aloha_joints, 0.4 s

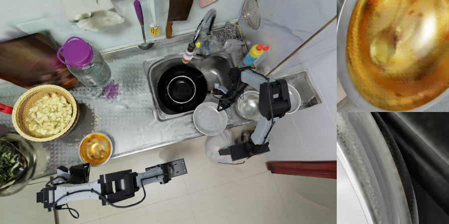R joints -2 118 70 -71 -34 -44, 253 -144 37, -39 57 -73, 39 -61 -69, 46. L joints 85 119 102 -83 30 18, 116 581 135, 49 -19 -85, 80 -29 53, 16. Camera 56 207 1085, 23 -6 -97, -25 -97 0
[1.484, 2.069, 1.772, -1.446, 0.528, 0.307, 0.16, -0.033, 2.063, 1.228, -1.242, -0.588, -0.762, 0.47]

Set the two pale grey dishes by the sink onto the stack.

[1.484, 2.069, 1.772, -1.446, 0.528, 0.307, 0.16, -0.033, 2.053, 1.218, -1.236, -0.596, -0.761, 0.47]
